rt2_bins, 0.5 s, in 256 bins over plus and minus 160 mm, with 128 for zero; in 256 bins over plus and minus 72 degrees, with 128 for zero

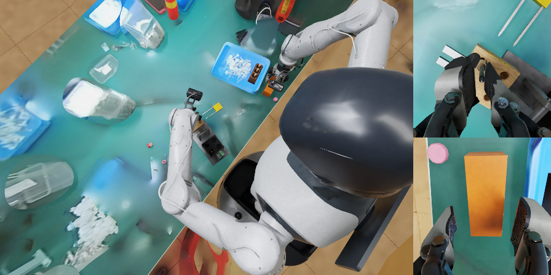R 270 -433 69, -5 25 -97, 98 18 -1, 61. L 472 -33 92, 15 -40 -90, -94 -34 0, 4. Camera 215 203 1179, 12 -16 -98, -77 -63 1

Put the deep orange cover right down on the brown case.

0 127 130 115 128 128 128 125 127 129 122 128 129 129 255
